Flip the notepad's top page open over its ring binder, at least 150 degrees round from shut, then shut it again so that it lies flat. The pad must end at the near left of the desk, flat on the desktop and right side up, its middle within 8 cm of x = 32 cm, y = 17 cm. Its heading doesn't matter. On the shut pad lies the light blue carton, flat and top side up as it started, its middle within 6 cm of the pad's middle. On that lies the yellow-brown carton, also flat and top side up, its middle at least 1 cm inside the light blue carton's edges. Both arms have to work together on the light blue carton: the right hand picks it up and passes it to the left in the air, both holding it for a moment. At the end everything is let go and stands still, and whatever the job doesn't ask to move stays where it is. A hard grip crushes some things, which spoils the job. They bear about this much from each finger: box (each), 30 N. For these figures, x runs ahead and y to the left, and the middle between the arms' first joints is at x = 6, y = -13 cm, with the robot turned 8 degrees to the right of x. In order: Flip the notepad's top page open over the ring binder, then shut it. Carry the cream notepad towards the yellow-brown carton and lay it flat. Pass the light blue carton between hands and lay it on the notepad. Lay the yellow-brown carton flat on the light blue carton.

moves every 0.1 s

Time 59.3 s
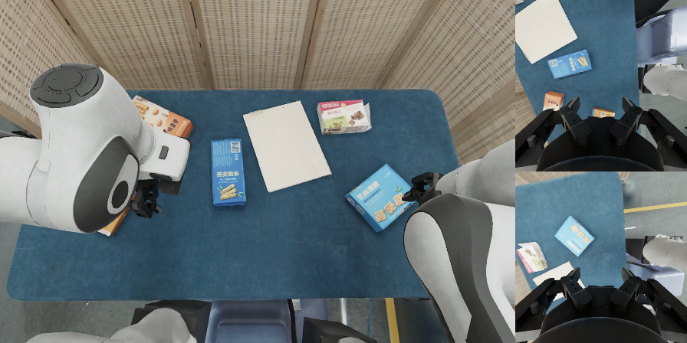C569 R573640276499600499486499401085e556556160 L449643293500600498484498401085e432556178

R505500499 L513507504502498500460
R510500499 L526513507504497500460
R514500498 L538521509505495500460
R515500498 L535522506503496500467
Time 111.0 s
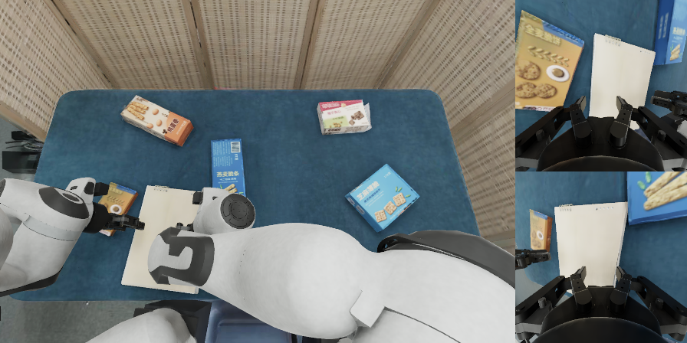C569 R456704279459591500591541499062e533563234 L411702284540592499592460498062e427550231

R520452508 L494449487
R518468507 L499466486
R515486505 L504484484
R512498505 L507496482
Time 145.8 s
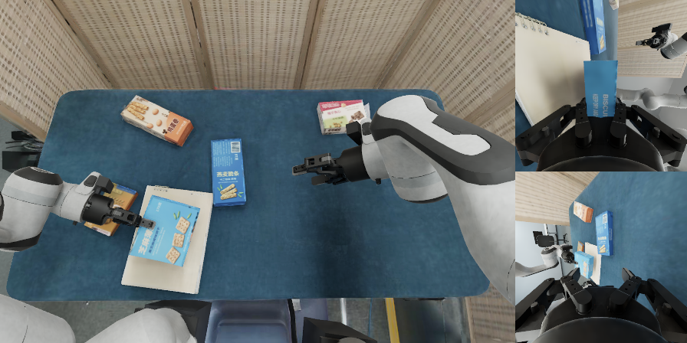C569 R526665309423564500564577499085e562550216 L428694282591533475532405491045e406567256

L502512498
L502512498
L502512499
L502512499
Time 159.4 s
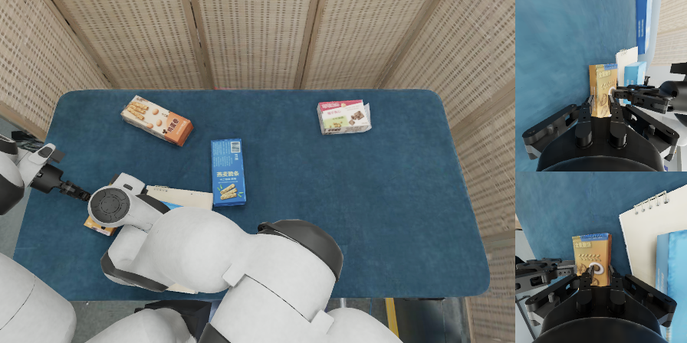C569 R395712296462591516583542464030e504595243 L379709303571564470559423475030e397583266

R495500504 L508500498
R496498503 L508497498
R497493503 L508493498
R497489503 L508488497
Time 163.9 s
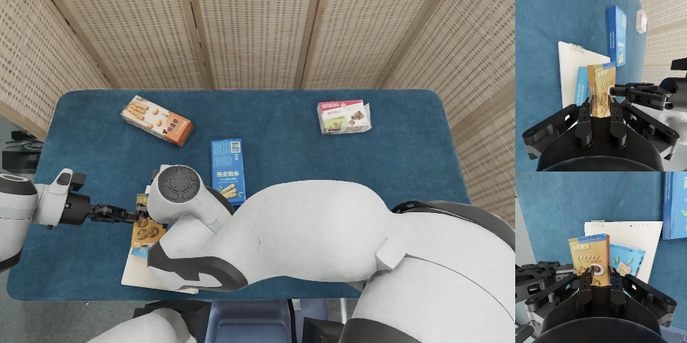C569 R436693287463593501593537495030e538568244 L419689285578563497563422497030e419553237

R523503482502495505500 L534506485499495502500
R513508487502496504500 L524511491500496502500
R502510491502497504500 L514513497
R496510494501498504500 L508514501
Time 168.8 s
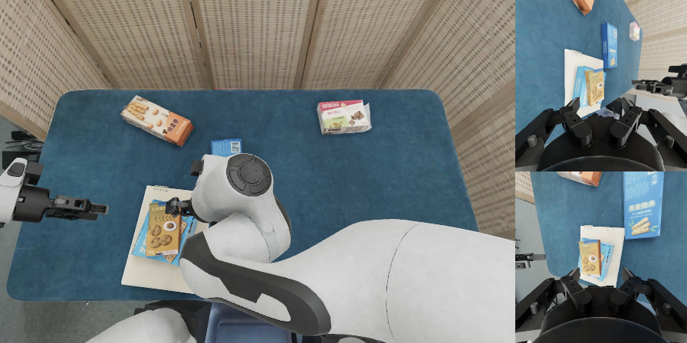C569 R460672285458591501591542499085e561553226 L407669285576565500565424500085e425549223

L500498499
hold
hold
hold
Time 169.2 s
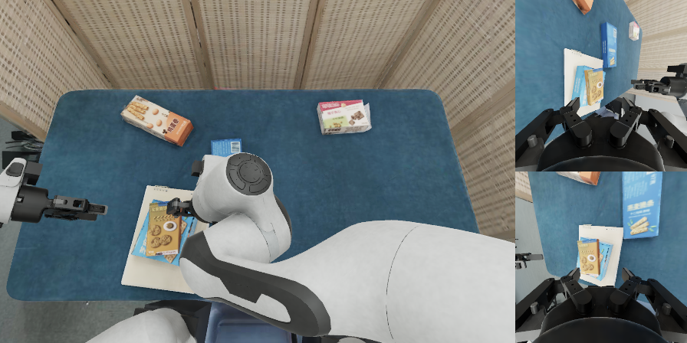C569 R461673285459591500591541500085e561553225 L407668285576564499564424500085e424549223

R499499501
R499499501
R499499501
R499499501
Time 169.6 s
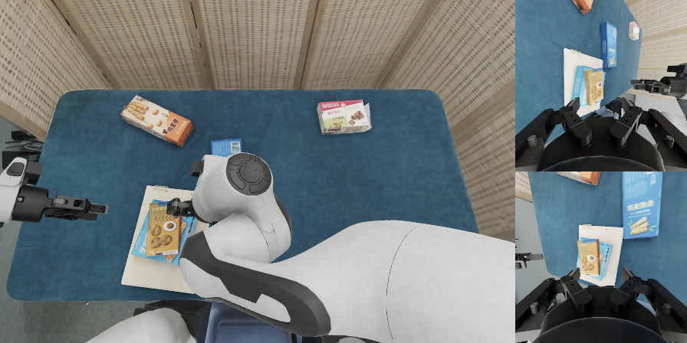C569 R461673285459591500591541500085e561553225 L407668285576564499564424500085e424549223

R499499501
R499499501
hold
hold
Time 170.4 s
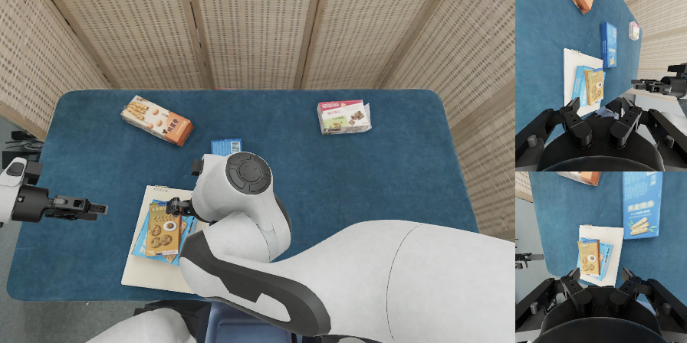C569 R461672286459591501591541500085e561553225 L407668285576564499564424500085e424549223

done
